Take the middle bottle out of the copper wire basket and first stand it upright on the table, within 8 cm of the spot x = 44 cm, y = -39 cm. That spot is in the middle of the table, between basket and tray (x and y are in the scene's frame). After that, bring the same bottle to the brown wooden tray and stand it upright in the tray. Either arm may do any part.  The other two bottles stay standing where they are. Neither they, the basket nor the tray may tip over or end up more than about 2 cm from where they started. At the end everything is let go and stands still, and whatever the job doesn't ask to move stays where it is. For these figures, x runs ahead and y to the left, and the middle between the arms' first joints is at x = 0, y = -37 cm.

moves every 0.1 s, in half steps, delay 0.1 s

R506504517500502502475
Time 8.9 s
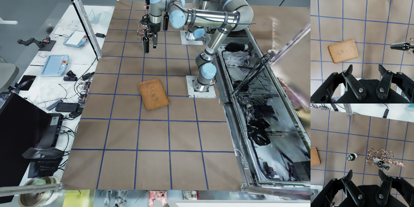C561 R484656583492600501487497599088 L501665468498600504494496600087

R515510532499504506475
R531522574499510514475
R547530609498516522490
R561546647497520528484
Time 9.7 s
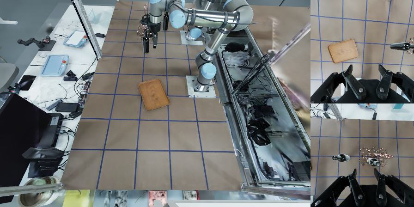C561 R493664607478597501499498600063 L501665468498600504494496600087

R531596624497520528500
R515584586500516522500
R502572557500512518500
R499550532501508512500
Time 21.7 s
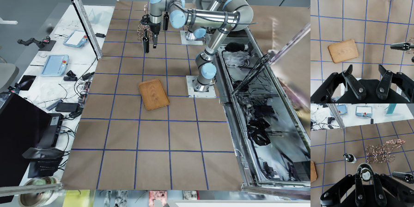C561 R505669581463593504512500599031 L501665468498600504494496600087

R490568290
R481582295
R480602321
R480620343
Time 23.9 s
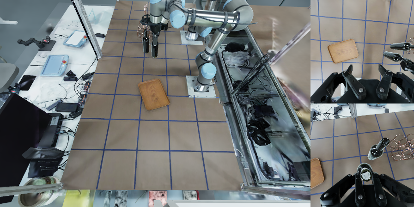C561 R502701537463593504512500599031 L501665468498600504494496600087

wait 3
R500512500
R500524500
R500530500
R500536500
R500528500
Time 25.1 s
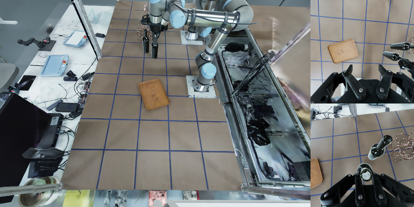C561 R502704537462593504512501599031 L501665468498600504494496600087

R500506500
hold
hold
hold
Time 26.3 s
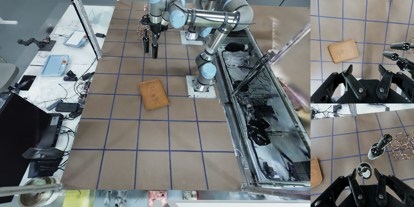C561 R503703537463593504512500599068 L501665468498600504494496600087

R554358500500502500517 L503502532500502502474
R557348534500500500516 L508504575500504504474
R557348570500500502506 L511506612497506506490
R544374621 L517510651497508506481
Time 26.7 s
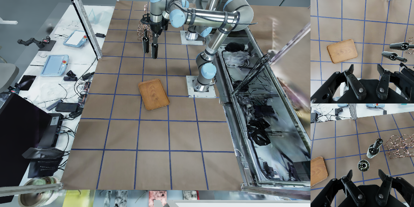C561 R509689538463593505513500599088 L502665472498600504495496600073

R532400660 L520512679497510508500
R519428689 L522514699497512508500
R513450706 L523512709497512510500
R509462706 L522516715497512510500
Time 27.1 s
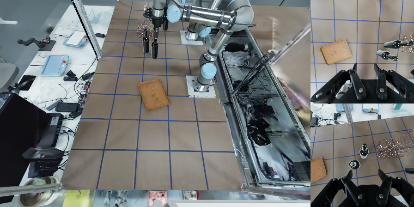C561 R513676555463593505513500599088 L504667492495600503499497600061

R507470702 L522522715497512510500
R506476678 L521534705497512510500
R504480655 L518546693497512510500
R504484621 L512558660499510508500
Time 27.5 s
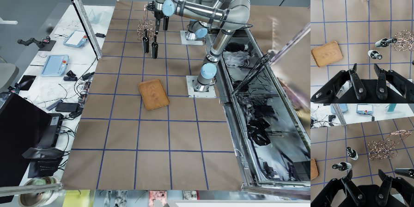C561 R513672580463593505513500599088 L506670517491600502504499600061

R502488593 L507568629499508508500
R502492561 L501566591499506506500
R502494536 L498562558500506504500
R502496520 L499546532
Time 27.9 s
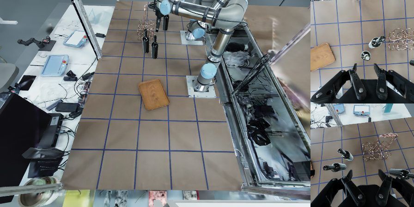C561 R514670592462593505513500599088 L507677534488599502508499600061

R501498510 L500530518
R502500504 L501518508
L502510504
L502506502
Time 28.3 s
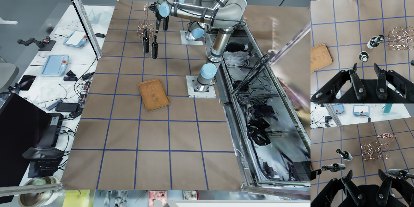C561 R514670594462593505513500599088 L507681537487599502509499600061

L500504502
hold
hold
hold
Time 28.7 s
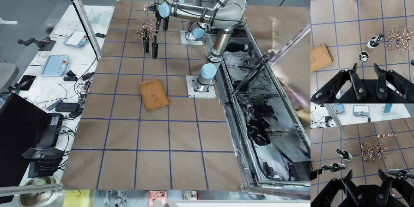C561 R514670594462593505513500599088 L507682537488599502509500600061

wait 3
L498512500
L496526500
L490556501
L486584501
L484602500
L482612500
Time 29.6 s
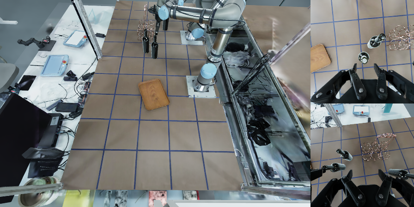C561 R514670594462593504513500599088 L506687537487599502510500600061

L484604500
L486592499
L490570499
L492552499
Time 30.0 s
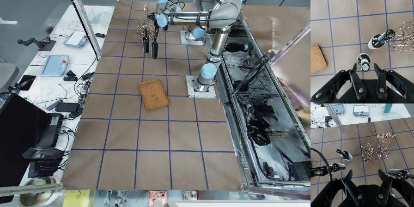C561 R514670594462593504513500599088 L504700538487599501510500600061

L496534500500498500460
L498520500500498500460
L498512498500498500460
L498506498
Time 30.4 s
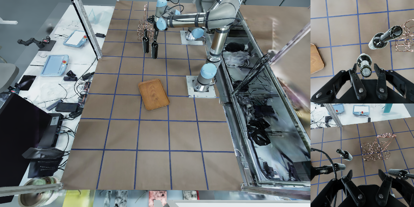C561 R514670594462593504513500599088 L503705538487599501509500600058

L498504498500500500460
L498502498500500500460
L500500498500500500469
L500500498500500500469
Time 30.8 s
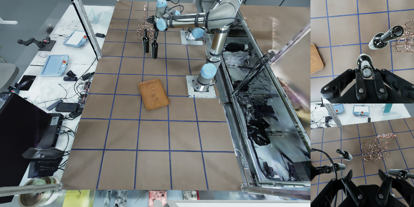C561 R514670594462593505513500599088 L503705538487599501509500600031

L500500498500500500469
L502500498
L502484498
L502466498
L502426484
L499386470
L498378419
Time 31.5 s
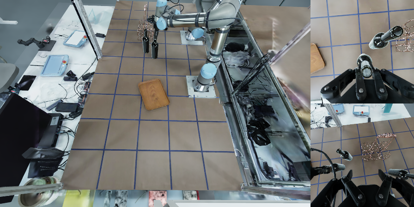C561 R514670594462593505513500599088 L503704537488599501509500600031

L499386373
L500418327
L501446295
L503472275
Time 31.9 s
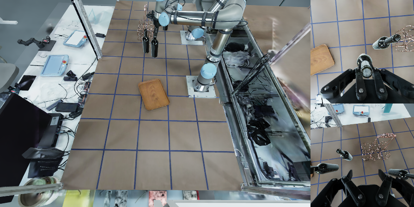C561 R514670594462593505513500599088 L503689523487599501509500600031

L502484265
L503492261
L505496259
L505496257
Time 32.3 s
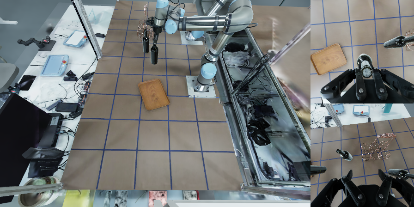C561 R514670594462593505513500599088 L502687495487599501509500600031

L505498257
L505498257
L505498257
L505502257
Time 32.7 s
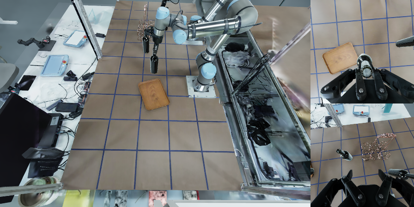C561 R514670594462593505513500599088 L502687466488599501509500600031

L505506257
L503518273
L504530287
L504548325
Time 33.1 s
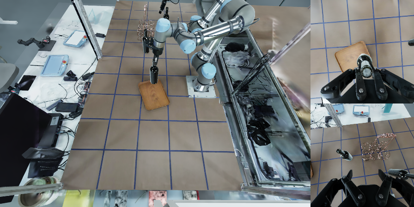C561 R514670594462593505513500599088 L503689437488599502509499600031

L503562358
L502564404
L500560438
L500542466
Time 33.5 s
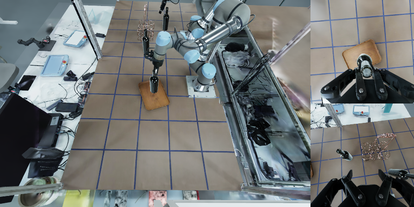C561 R514670594462593505513500599088 L503694419487599502509499600031

L498526482
L499512492
L498504496
hold
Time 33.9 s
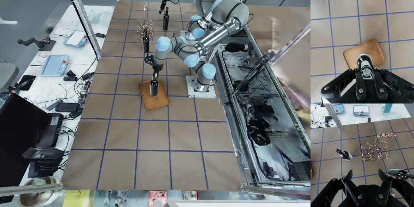C561 R514670594462593505513500599088 L503700415487599502509499600031

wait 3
L500510500
L500522500
L500528500
L500530500
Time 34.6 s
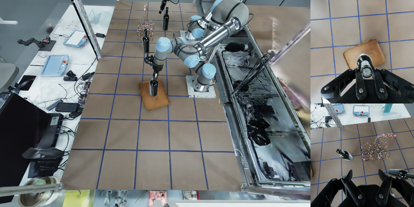C561 R514670594462593505513500599088 L503701415487599502509499600031

L500524500
L500516502
L500510502
L500506502
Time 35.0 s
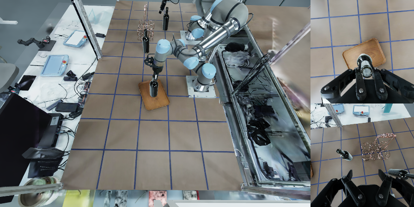C561 R514670594462593505513500599088 L503704415487599502509499600031

hold
hold
hold
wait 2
L502498500500500500540
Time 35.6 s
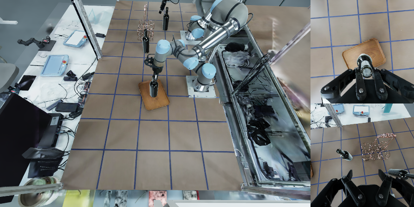C561 R514670594462593505513500599088 L503704415487599502509499600031

L502498498500500500540
L502490498500500500540
L504482498500500500540
L506454499500500500540
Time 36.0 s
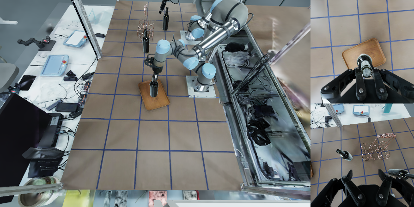C561 R514670594462593505513500599088 L503704415487599502509499600039

L508428497500500500540
L514390497500500500527
L519362496500500500516
L521356496500500500516
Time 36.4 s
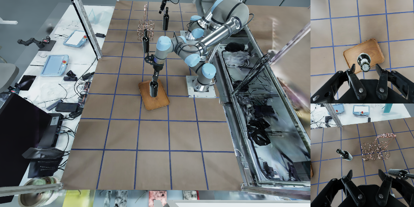C561 R514670594462593505513500599088 L504697415487599502509499600074

L521360496500500500510
L516384498
L512408499
L508438499
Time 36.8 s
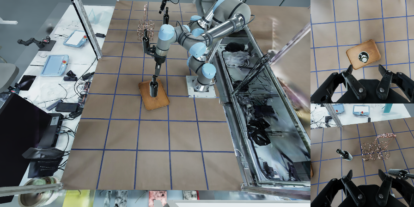C561 R514670594462593505513500599088 L506682415488599502509499600087

L506460499
L502478498
L502488500
L500492500
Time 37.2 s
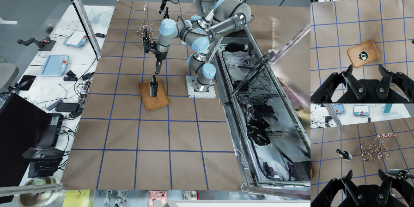C561 R514670594462593505513500599088 L507675415488599502509499600087

L500494500
L500496500
hold
hold
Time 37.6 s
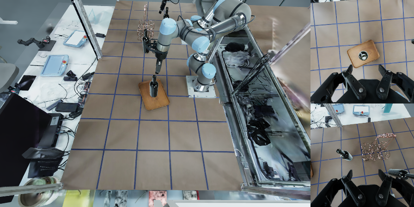C561 R514670594462593505513500599088 L507674415487599502509499600087

hold
hold
hold
hold
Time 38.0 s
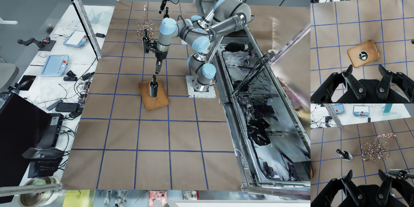C561 R514670594462593505513500599088 L507674415487599502509499600087

hold
hold
hold
hold
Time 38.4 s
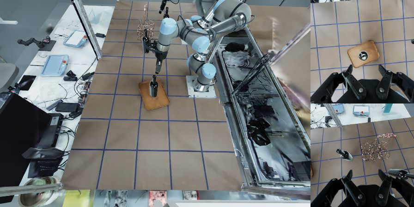C561 R514670594462593505513500599088 L507674415487599502509499600087

hold
hold
hold
hold
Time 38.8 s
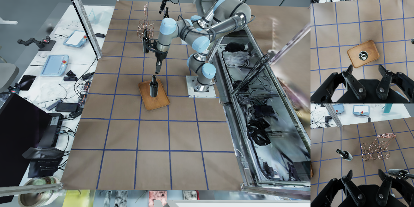C561 R514670594462593505513500599088 L507674415487599502509499600087

done
